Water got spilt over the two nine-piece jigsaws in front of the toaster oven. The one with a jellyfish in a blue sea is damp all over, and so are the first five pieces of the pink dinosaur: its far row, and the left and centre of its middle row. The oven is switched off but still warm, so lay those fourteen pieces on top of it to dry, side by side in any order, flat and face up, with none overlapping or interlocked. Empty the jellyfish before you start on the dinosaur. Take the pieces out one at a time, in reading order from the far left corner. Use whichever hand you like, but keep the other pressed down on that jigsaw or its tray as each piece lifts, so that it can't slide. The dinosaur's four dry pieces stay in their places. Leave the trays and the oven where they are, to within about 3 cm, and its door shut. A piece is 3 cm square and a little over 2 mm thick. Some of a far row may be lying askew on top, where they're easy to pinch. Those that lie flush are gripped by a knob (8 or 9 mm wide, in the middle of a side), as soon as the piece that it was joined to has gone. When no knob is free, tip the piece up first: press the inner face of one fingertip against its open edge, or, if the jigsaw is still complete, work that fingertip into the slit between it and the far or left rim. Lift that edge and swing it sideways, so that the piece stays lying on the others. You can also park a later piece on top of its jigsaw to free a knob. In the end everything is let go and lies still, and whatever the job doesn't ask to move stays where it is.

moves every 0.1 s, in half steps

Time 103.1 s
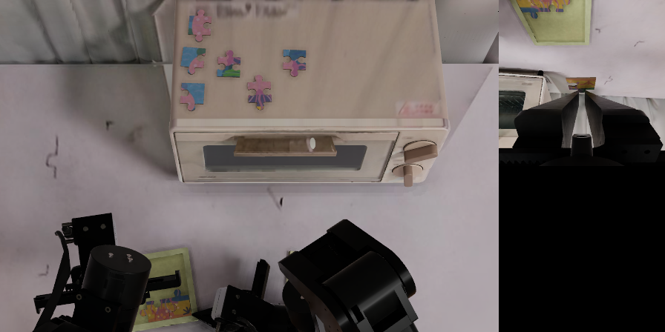C566 R485771317408535520478500402000 L462742329491576564401501485007

L578430542494510502493
L586434546494506502493
L584434548496504502493
L584432548
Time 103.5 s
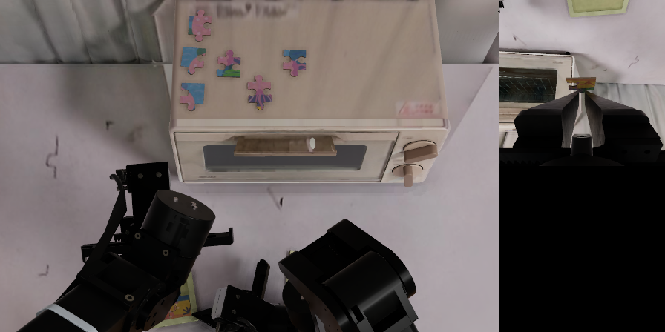C566 R485771317408535520478500402000 L479729339494577563400500491007

L584434548498502502493
L584432550500504500493
L582434550
L570450547498504502493
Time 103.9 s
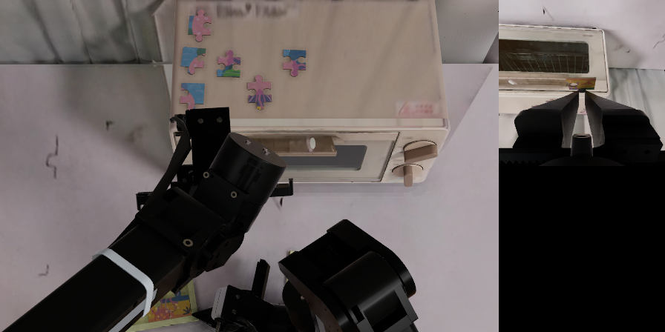C566 R485771317408535520478500402000 L496716349497577563400501494007

L558466545
L546478540
L544486548500502502493
L544492556500504500493
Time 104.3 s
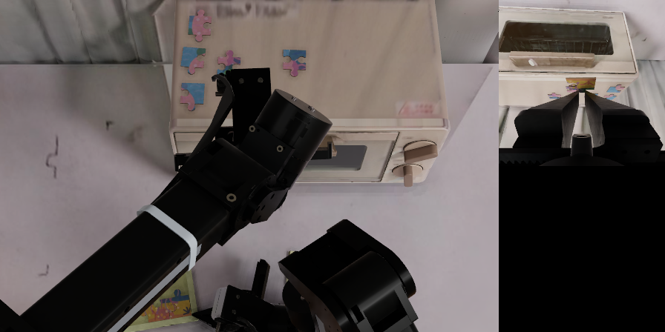C566 R485771317408535520478500402000 L506712358497578563400500495007

L536498550
L532506551
L535512560498506502493
L528514547498506502493
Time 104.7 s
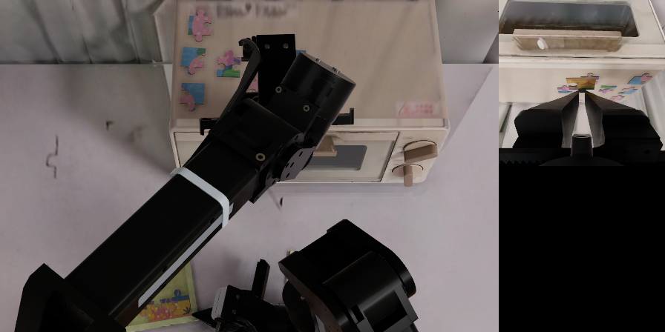C566 R485771317408535520478500402000 L512713369497577563400499496007

L526516545498506502493
L534514556
L526516547
L517528531496504500493
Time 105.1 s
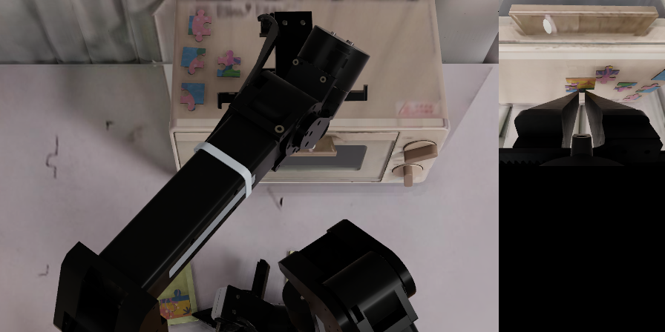C566 R485771317408535520478500402000 L516715378498577563400499497007

L517530529
L513534521
L508536506
L506520502
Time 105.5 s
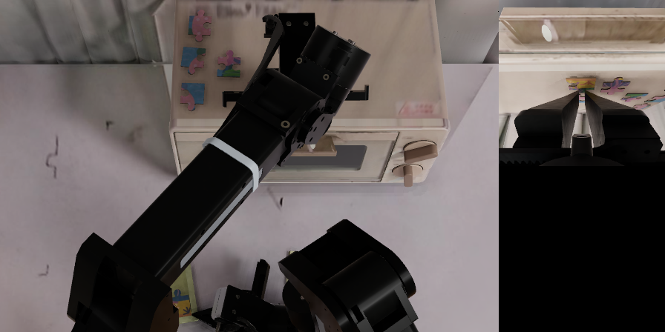C566 R485771317408535520478500402000 L518721380498578562400499498007

L506506504
L504502502500504500514
L504502502500504500513
L504494502500504498510
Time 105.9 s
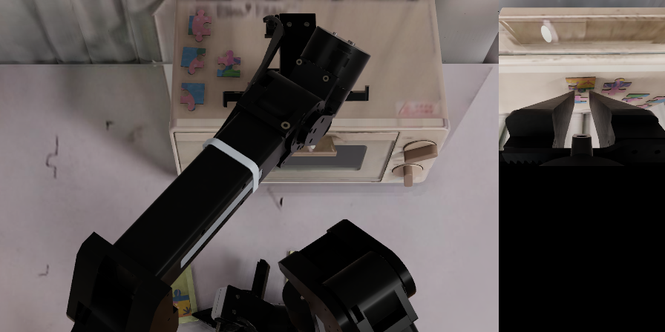C566 R485771317408535520478500402000 L518721380498578563400499499019

L504488502
L504464500
L502444500
L502462500
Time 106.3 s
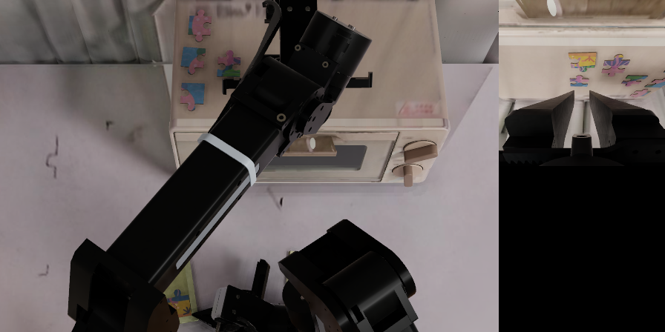C566 R485771317408535520478500402000 L518713381500577564400501499019

L500496496
L500514496496500504500
L502510498
L504506500
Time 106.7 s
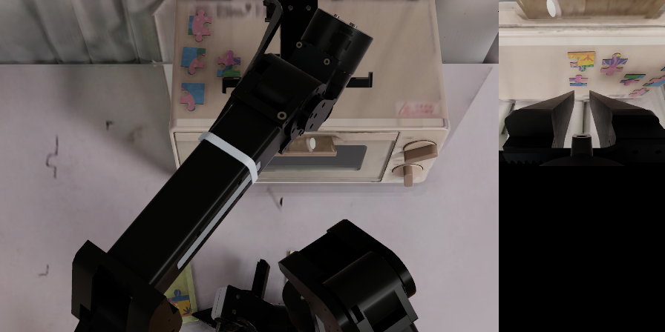C566 R485771317408535520478500402000 L518713381499578563400500499019

hold
hold
hold
hold
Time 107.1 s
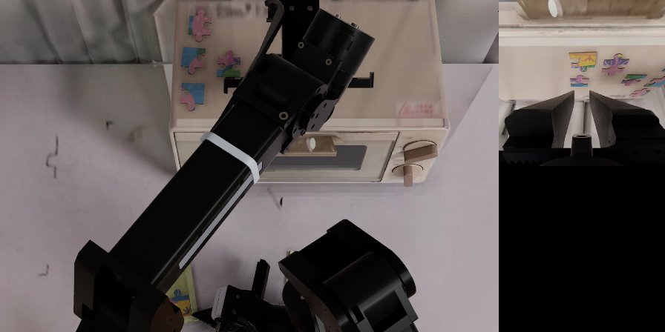C566 R485771317408535520478500402000 L518713381499578563400499499019

hold
L487498473500512500500
L474496445500524500500
L476482445502530496500
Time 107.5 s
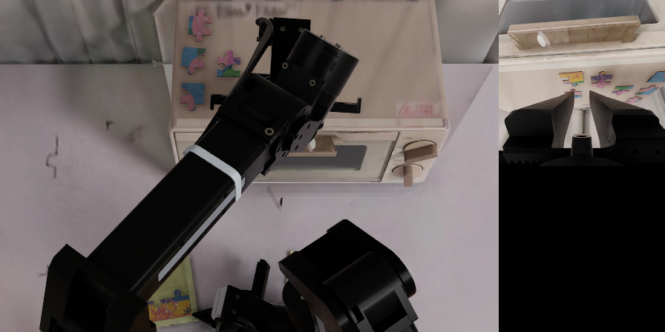C566 R485771317408535520478500402000 L514715373502579561400497507019

L480480451506532494500
L475496443504534496500
L478502447502532496500
L478502451502532496500
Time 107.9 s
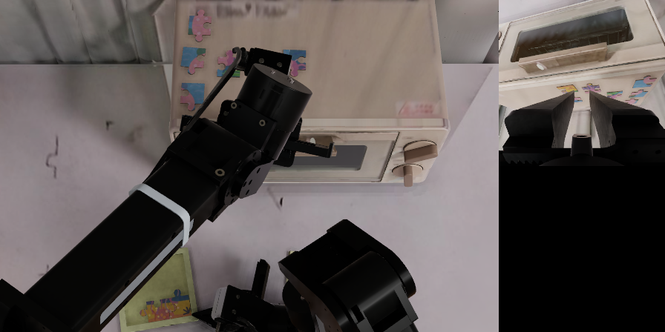C566 R485771317408535520478500402000 L508715362514579560403499525019

L472508447502536496500
L476510453502532496500
L478514459504532496500
L474524457504534496500
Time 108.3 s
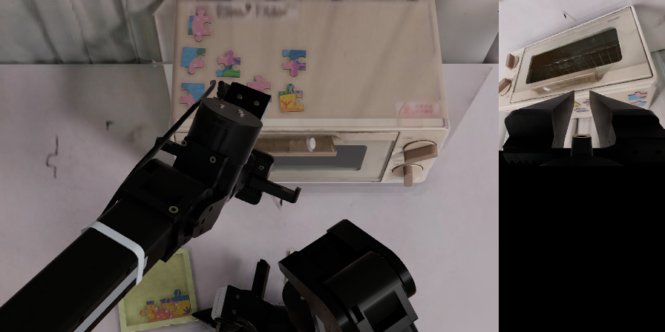C566 R485771317408535520478500402000 L502719353526579556409499542019

L476522459502532496500
L476524463504532496500
L474532463504534496500
L476534463502534496500
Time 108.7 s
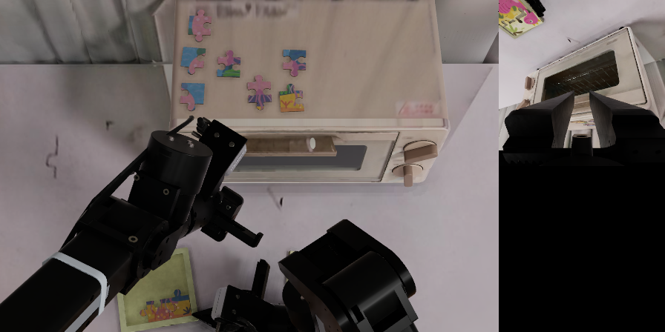C566 R485771317408535520478500402000 L495726345535580549418500558019

L475536467504534496500
L473540467506536496500
L475542467504534496500
L475540467504534494500
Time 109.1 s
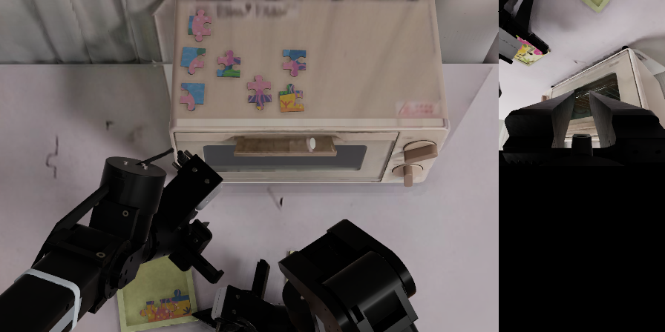C566 R485771317408535520478500402000 L488736339543580542430501571019

L474540465504536494500
L476542463504536494500
L474542463504536496500
L474542463504536494500
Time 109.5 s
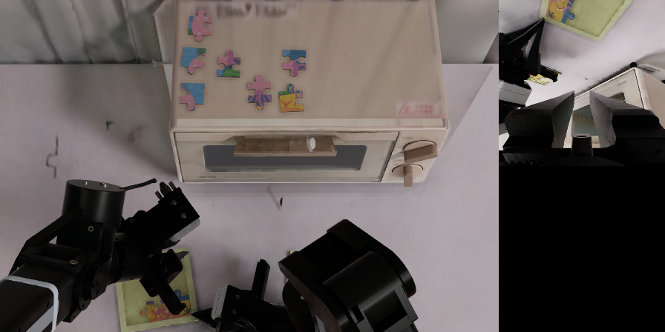C566 R485771317408535520478500402000 L481745333551579533444501583019

L478538465504534494500
L489522475504524494500
L495514480504522494500
L493514480504520494500
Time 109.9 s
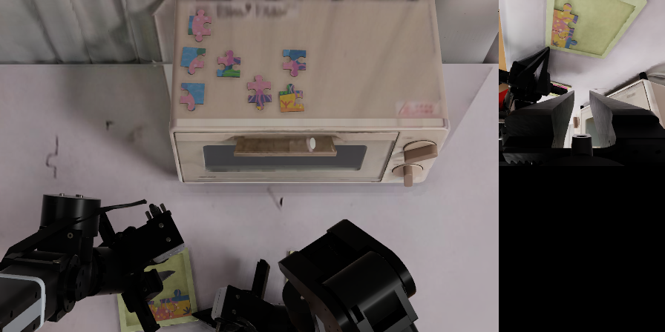C566 R485771317408535520478500402000 L477751329555579527456501590019

L491518478502518494500
L495514480500516494500
L499508482500514494500
L499506482500512494500
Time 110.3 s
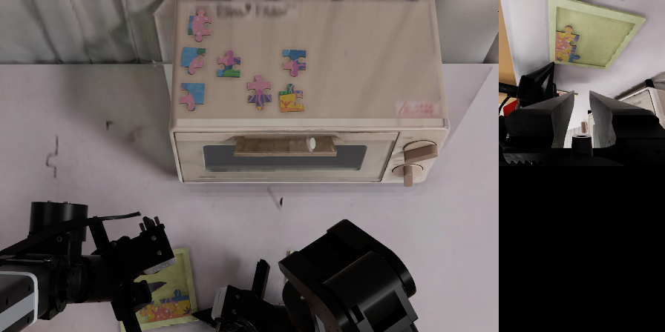C566 R485771317408535520478500402000 L474755327557579523462500593019

L501504484500510494500
L501506482500510494500
L501504482500510494500
L501504484498510492500
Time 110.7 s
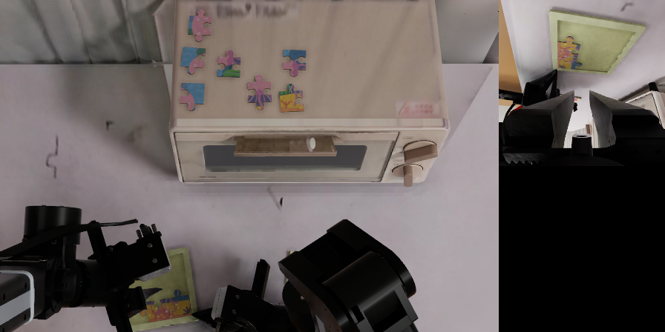C566 R485771317408535520478500402000 L473757325557579521466500594019

L505498488498508492500
L508494490500504492500
L510490494502504494500
L508490494500502494500
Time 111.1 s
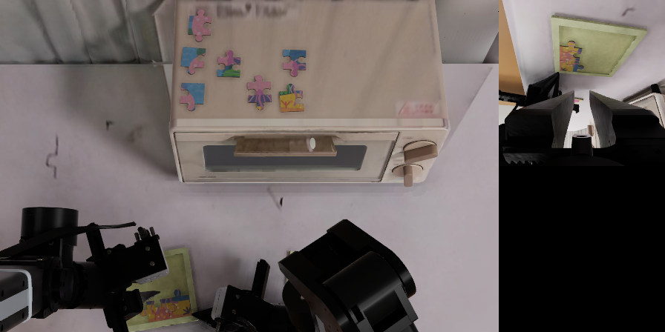C566 R485771317408535520478500402000 L472758325558579520467500594019

L508492494500502494500
L508492494500502494500
L506494494
L504496496
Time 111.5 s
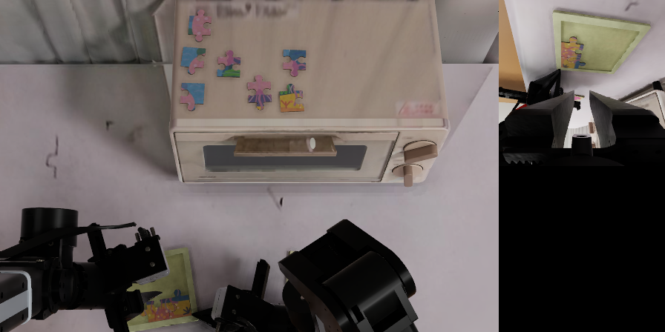C566 R485771317408535520478500402000 L473757324560578520468501595019

hold
hold
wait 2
L487522487500512500500
L475540479500520500500
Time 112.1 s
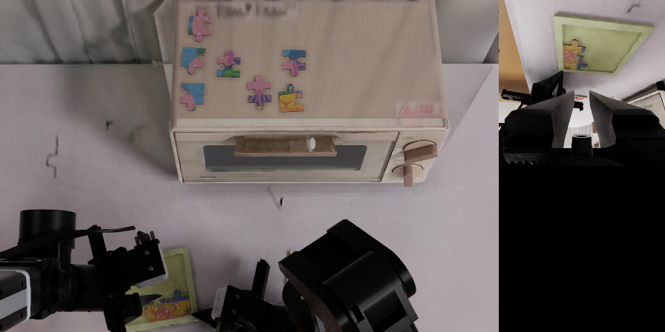C566 R485771317408535520478500402000 L472759323561577517472501596019

L473544475498522500500
L481532483502520500500
L488526491502514500500
L494526494502508500500
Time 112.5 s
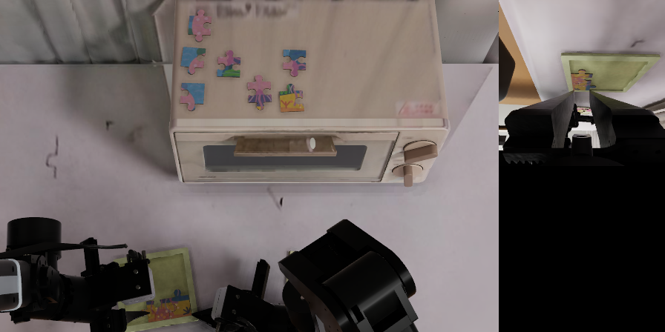C566 R485771317408535520478500402000 L469766320562578510482502598019

L496522496
L496518500502504498500
L498516500
L500516500
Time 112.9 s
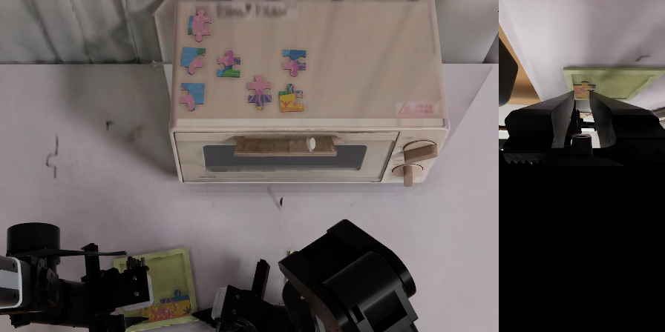C566 R485771317408535520478500402000 L468769319563577509484502599019

L500516502
L500516502
L500510502
L500504502
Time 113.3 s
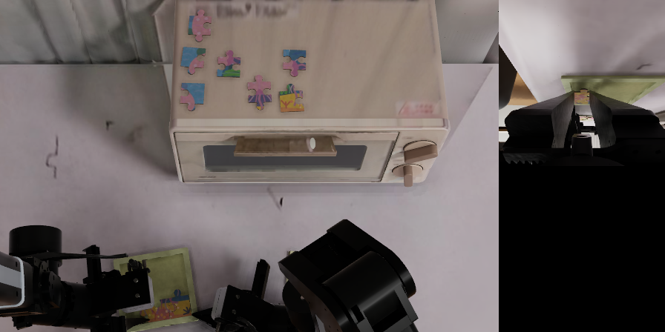C566 R485771317408535520478500402000 L468772319563577509484501599019

hold
hold
L500500500500500500481
L500500500500500500481
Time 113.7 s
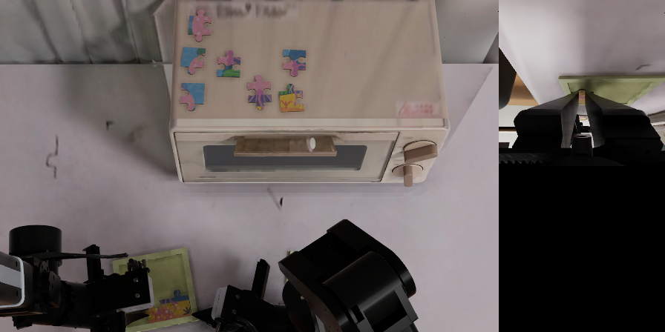C566 R485771317408534520478500402000 L468772319563577510484501599008

L500498500500500500492
L500496498498500500493
L500492498498500500493
L500488500500500500493
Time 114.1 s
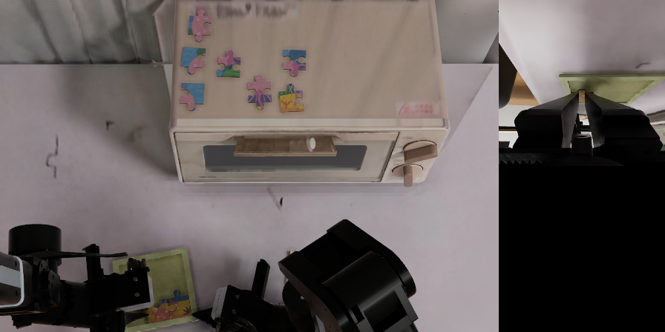C566 R485771317408535520478500402000 L468771319563577509484501599007

L500486500
L500484498
L500490498
L500496498
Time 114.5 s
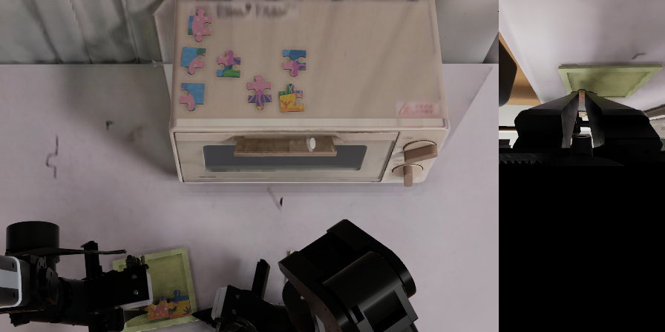C566 R485771317408535520478500402000 L468769320563577510484501599007

hold
hold
hold
L500476498
L500452500
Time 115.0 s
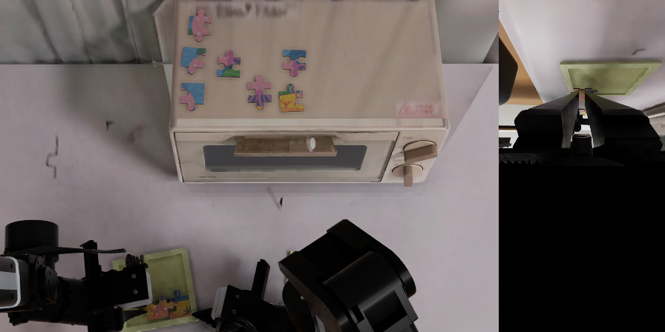C566 R485771317408535520478500402000 L468766319563577510484501599007

L521428523500482500493
L540416544498466500493
L549412558498456500493
L545414562498450502493
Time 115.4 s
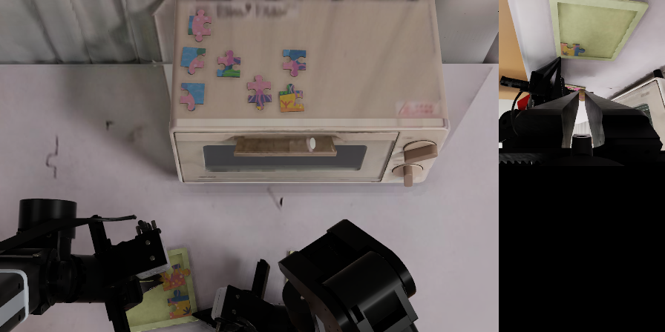C566 R485771317408535520478500402000 L476750326561576521467500594007

L545412566498448502493
L545410570498448500493
L543410570500448500493
L543410566498446500493
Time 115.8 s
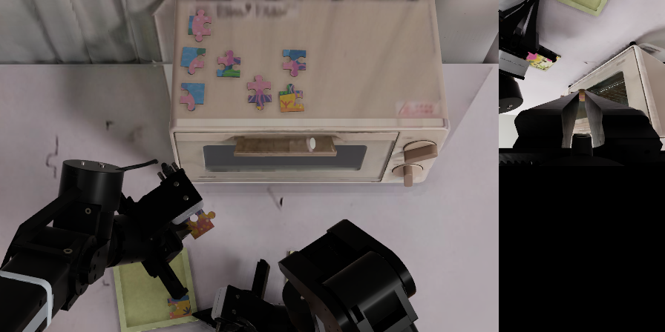C566 R485771317408535520478500402000 L486733338552577537442501581007

L541410566500446500493
L541410568500446500493
L537424574500448500493
L534438580500448500493
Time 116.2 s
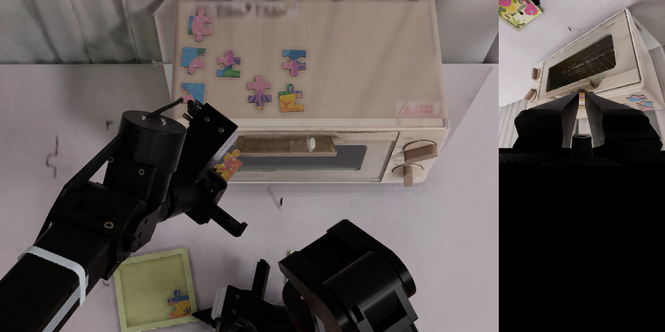C566 R485771317408535520478500402000 L495717350540577550421501561007

L529458579502450500493
L525470579502454500493
L515480565502464500493
L511490567504466502493
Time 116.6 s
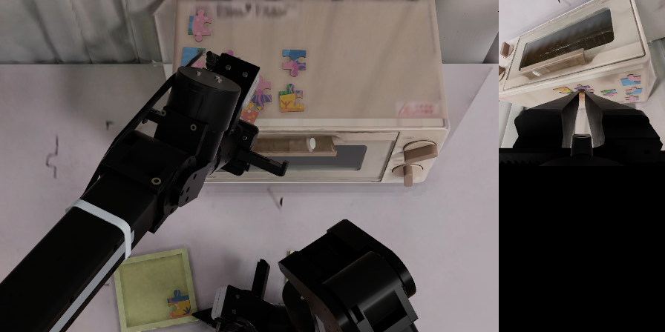C566 R485771317408535520478500402000 L501713362527577557409501541007

L515494575504464502493
L511498561504470500493
L507502560504472500493
L511502573506468500493
